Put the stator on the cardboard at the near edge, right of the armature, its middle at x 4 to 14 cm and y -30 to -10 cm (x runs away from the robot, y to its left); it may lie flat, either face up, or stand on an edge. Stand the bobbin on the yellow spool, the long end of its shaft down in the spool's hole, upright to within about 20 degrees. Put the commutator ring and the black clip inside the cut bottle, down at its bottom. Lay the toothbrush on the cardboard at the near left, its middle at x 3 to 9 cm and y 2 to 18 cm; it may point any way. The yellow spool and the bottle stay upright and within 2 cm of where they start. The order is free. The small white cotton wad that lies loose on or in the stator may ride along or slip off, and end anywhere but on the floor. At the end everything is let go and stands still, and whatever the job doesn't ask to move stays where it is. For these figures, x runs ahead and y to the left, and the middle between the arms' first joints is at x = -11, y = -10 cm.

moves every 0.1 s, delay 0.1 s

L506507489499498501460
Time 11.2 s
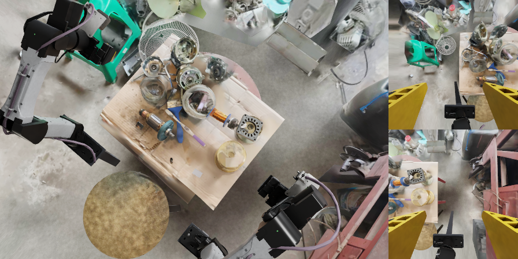C578 R567758258528589536578500437094 L429757370529589535579498439094

L513514478498495501460
L517518469498492501460
L515516468499489500467
L514516469500487500479
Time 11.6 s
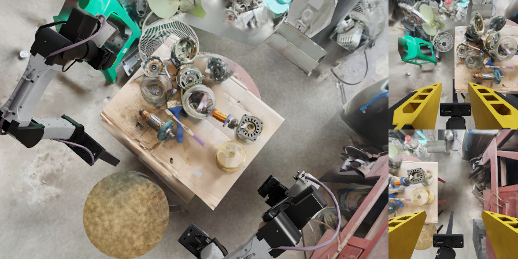C578 R567758258528589536578500437094 L435763362528591531578497438035

L507510482500487500495
L507511482500487500500
L510513479500487500500
L514517472500487500500
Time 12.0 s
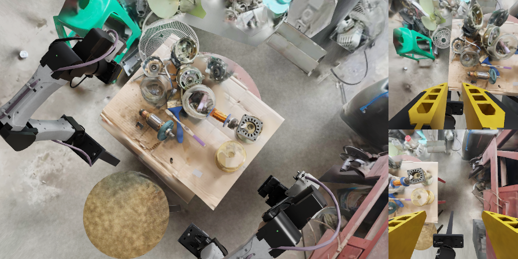C578 R567758258528589536578500437094 L440768353523592531582498443022

L508510483501488499500
L508510484501486499500
L511512480501487499500
L515517473500487499500
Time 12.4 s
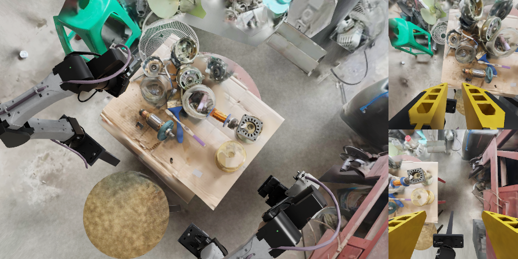C578 R567758258528589536578500437094 L444774344519593530586499449022

L510512484500488499500
L511513484500487500500
L514516480500487500500
L517521473499487501500
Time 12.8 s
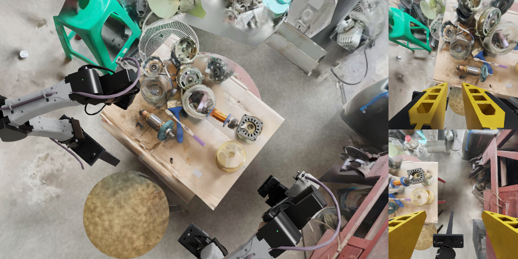C578 R567758258528589536578500437094 L449778335517594530589499455022

L511515483500488500500
L512514483500488499500
L514515480501488499500
L518521473500488501500
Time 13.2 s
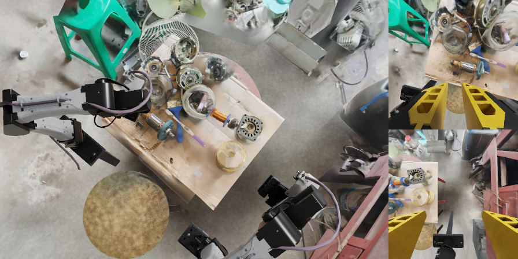C578 R567758258528589536578500437094 L453783327513595529592499461022

L512517482500490501500
L512517483500489500500
L514517479500490499500
L517523473500490500500
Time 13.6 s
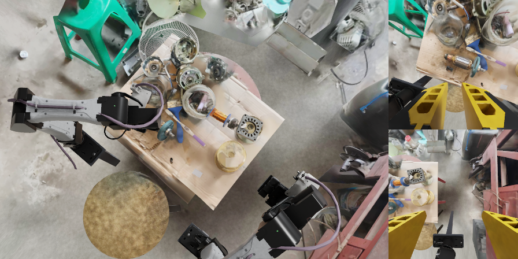C578 R567758258528589536578500437094 L458789319509596528595501468022

L512517482500491500500
L511517482500491500500
L514519478499491499500
L518525471499491500500
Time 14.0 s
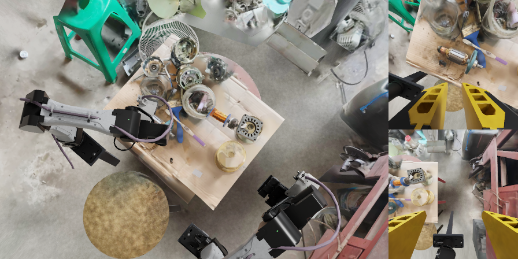C578 R567758258528589536578500437094 L463796311506596528597502474022

L513517480499492500500
L514516479498492499500
L517515477498493497500
L519517474497494497500
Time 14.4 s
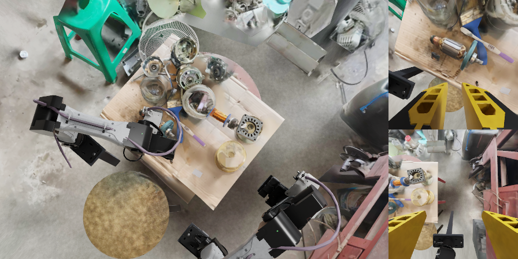C578 R567758258528589536578500437094 L466804305501596528598504480022

L516515476497494498500
L513507484497495497500
L512504486498496497500
L512504486498496497500
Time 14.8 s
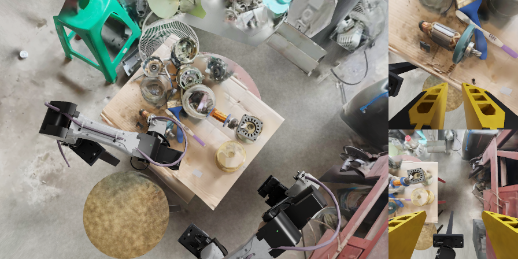C578 R567758258528589536578500437094 L469809299500596527599505484022

L512505485498497498500
L511505487498497498500
L511504488498497498500
L511502489498498498500
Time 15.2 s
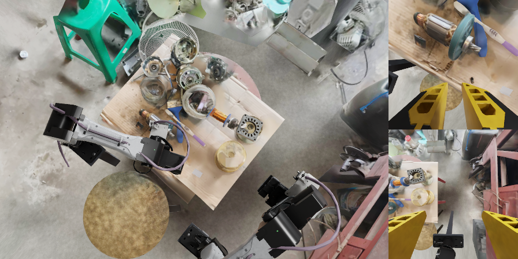C578 R567758258528589536578500437094 L470812297499596527599505486022

L511502489498498498500
L510503489498498497500
L510502490498499497500
L507500491
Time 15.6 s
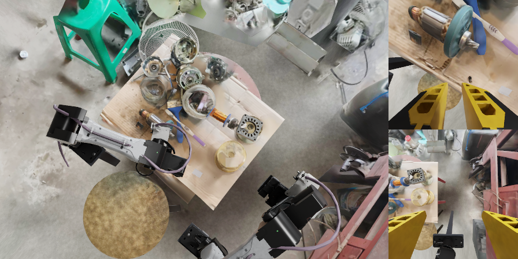C578 R567758258528589536578500437094 L472813295499596526599504487022

L506499493
L506499494
L506499494
L506499494
L506499494
L506499494
L506499495
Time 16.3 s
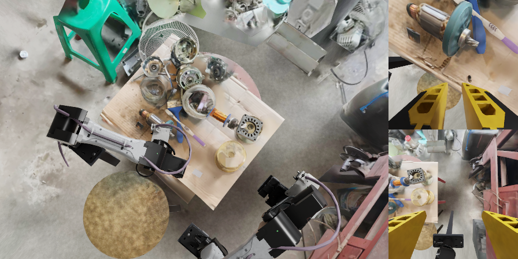C578 R567758258528589536578500437094 L472814294500596526599504487022

L505499496
L504499497
L503499498
L503499498
L503499498
L503499498
L503499498
L503499498
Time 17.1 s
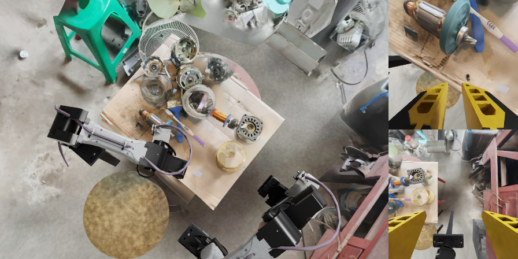C578 R567758258528589536578500437094 L473814293500597526599503488022

L502499498
hold
hold
hold
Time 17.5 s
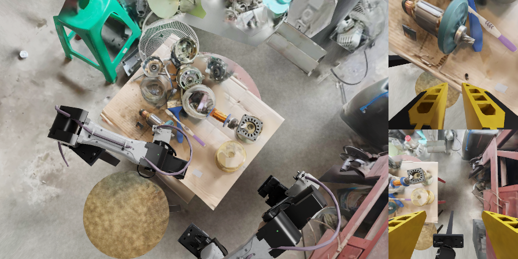C578 R567758258528589536578500437094 L474813293501597525599502488022

hold
L505508498
L509517496
L511523495
L508523496
L507519497
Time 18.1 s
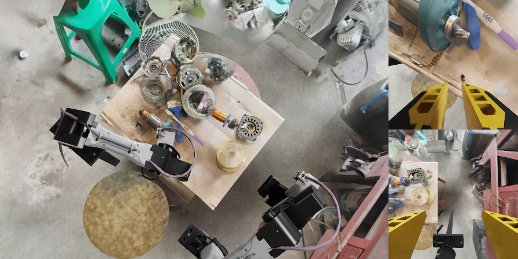C578 R567758258528589536578500437094 L477819291501597525599502488022

L507515497
L505513498
L505510498
L503509498
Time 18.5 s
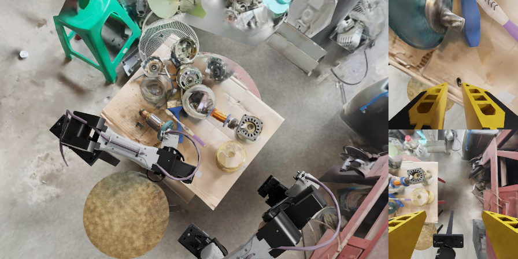C578 R567758258528589536578500437094 L479824290501597525599502488022

L503507498
L503507498
L503507499
L502505499
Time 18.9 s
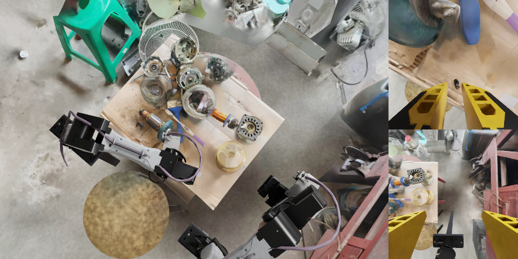C578 R567758258528589536578500437094 L481827290501597525599502488022

L501504500
L501502500
hold
hold
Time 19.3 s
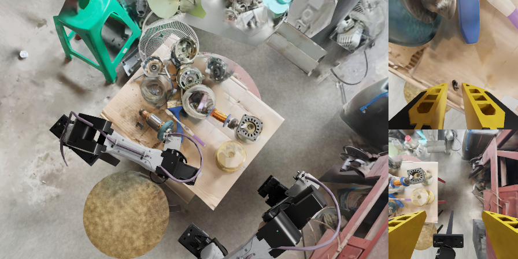C578 R567758258528589536578500437094 L481828290501597525599502488022

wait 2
L500503500
L500504500
L499505500
L498506501
L498506501
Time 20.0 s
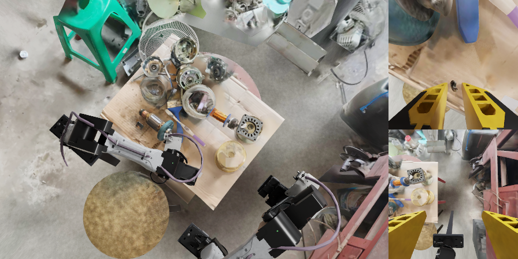C578 R567758258528589536578500437094 L482829289502597525599502488022

L497506501
L498506501
L497506501
L497506501
L497506501
L497506501
L497506501
L497506501
L497506501
L497506501500500501478
L497506501500500501478
L494506502501500503490
L494506502501500503490
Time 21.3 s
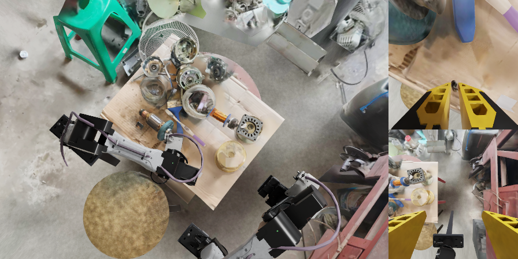C578 R567758258528589536578500437094 L483829289503597524599500488011

L494506502501500503490
L494506502501500503490
L494506502501500503490
L494506502
L495506502
L495506502
L495506502
L495506502
L495506502
L491494503
L487482504
L482465506
L484449506
L488436513497502494490
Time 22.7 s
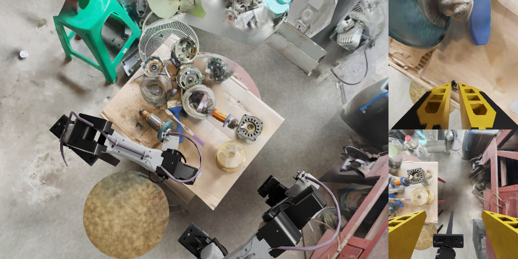C578 R567758258528589536578500437094 L477826291495596527599509488010

L491432520495505492490
L494444530495509493490
L495458538495512495490
L492468541495515498490
